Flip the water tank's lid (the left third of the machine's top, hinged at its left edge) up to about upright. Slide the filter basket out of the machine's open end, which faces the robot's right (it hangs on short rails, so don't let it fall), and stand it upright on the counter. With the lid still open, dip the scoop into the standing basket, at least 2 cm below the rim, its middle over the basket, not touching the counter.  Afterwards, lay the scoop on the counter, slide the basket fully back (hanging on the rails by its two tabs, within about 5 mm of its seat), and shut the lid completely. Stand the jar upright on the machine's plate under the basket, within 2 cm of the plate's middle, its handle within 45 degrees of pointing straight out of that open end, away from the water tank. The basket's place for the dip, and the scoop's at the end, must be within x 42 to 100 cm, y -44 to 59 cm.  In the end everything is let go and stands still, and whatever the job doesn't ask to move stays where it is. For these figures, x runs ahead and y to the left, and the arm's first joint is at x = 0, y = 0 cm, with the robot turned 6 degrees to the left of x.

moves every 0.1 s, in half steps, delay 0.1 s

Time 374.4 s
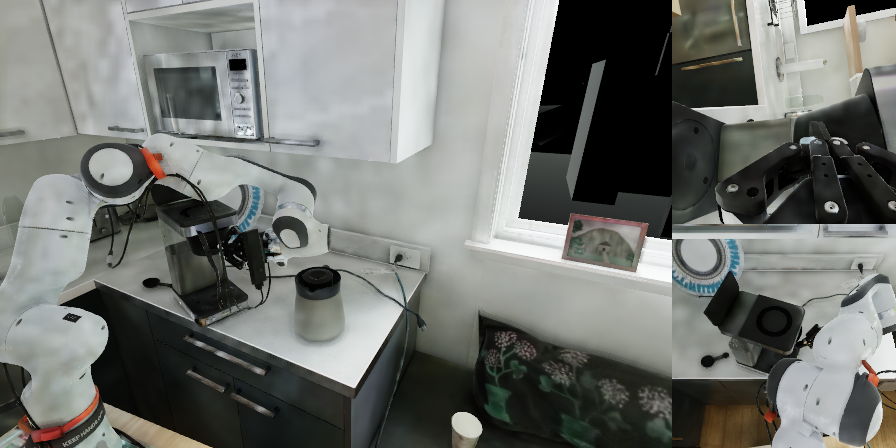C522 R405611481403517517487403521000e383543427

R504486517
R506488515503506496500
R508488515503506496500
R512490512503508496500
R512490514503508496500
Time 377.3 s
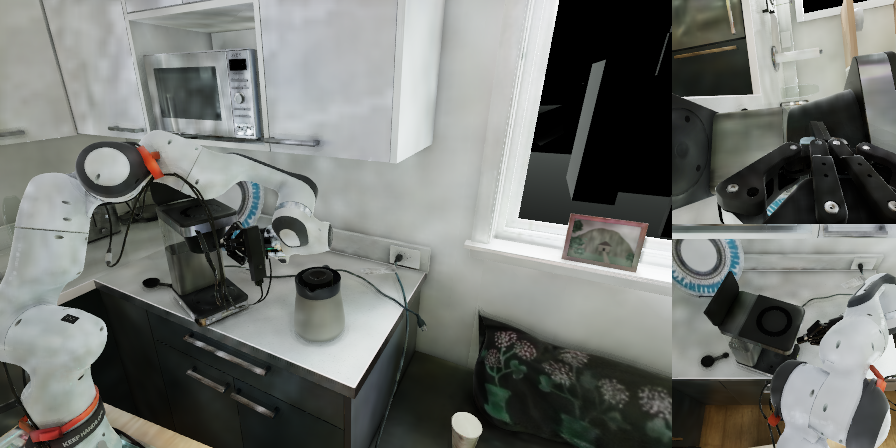C522 R410607482404518524487403520000e383540421

R546376493500512458500
R532358519498518447500
R515350535498520443500
R499354546498522443500
R490362551498522445500
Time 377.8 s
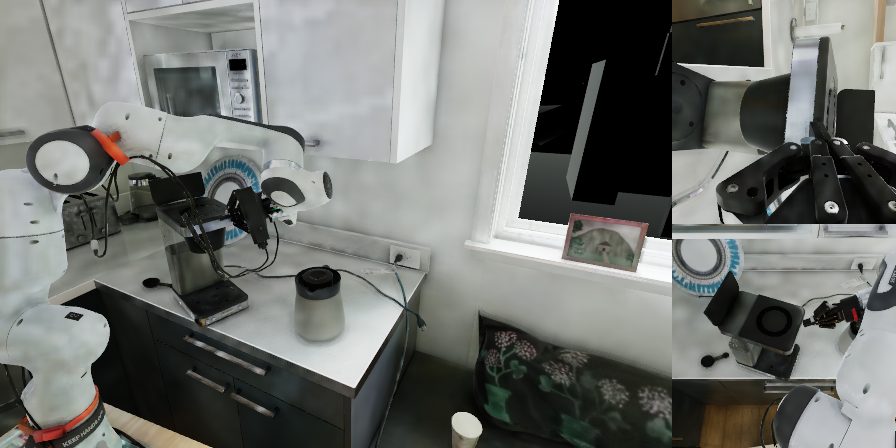C522 R414582488416541535464409521000e378531402

R477380561500524445500
R467396570500524445500
R461426569500522449500
R460452563499518455500
R465476557496516459500
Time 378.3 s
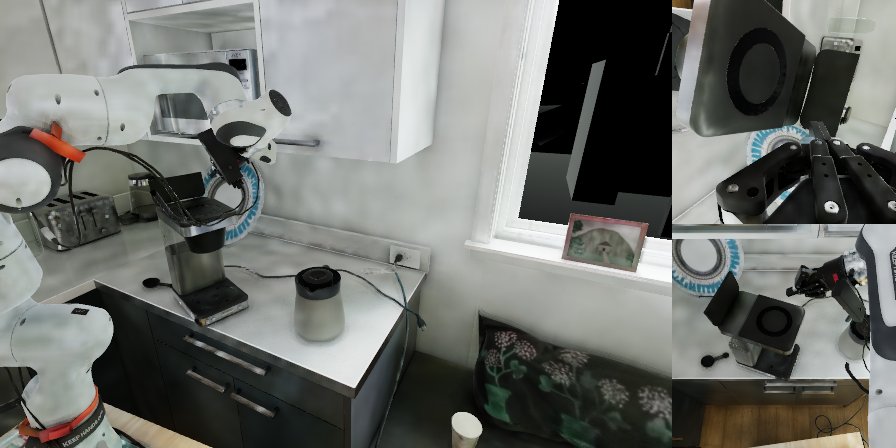C522 R405558503437561548443422526000e372526379

R486504536495512469500
R486510538495512469500
R486512542495514467500
R476506551495516463500
R482508540497512469500
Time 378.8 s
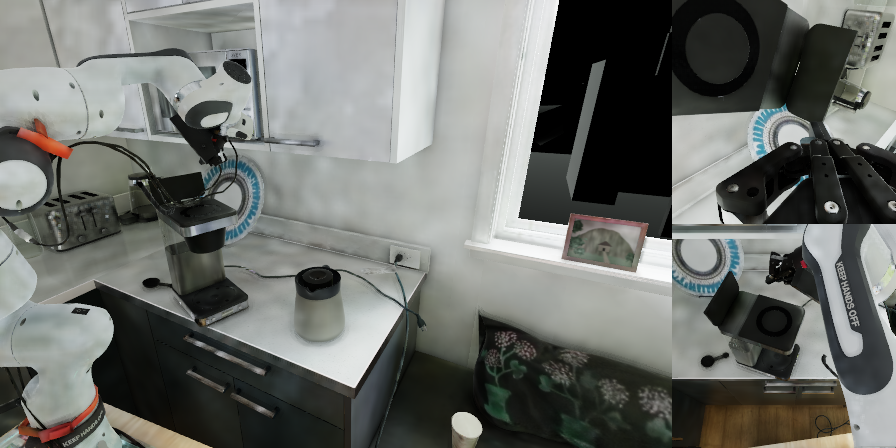C522 R395553513453570554434432531000e369526374

R476514539497512467500
R476524539497512467500
R467530544497514463500
R478532535497512469500
R475534535495512467500
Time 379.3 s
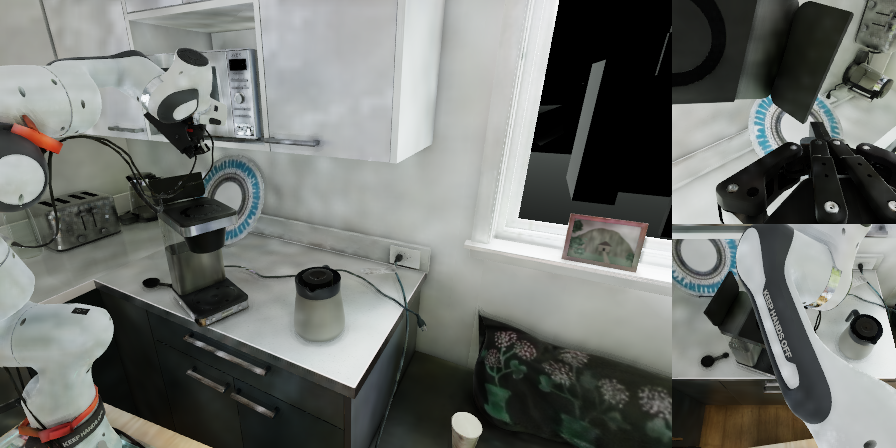C522 R383551522468575558427442536000e365526373

R476536537495514465500
R469536542496516461500
R483534534497512467500
R479540531497512467500
R481544532497514465500
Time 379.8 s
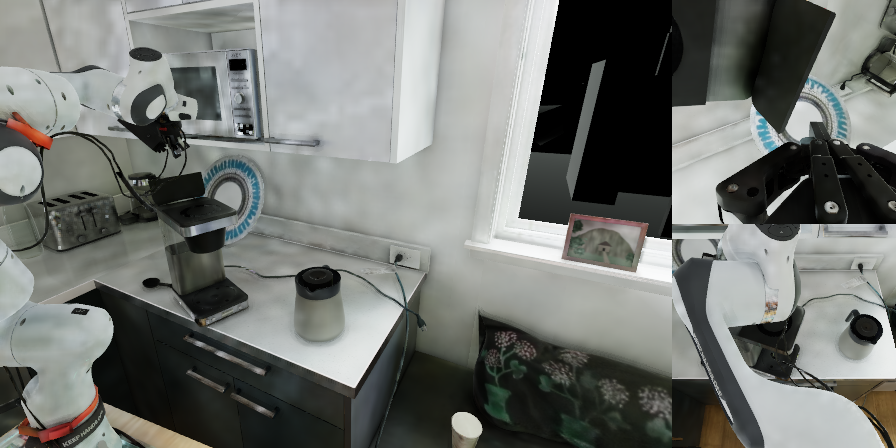C522 R370552529484578560422453541000e361525373

R474550537495516463500
R485546532497512467500
R480550527497514467500
R483554522497516465500
R473560518498518461500
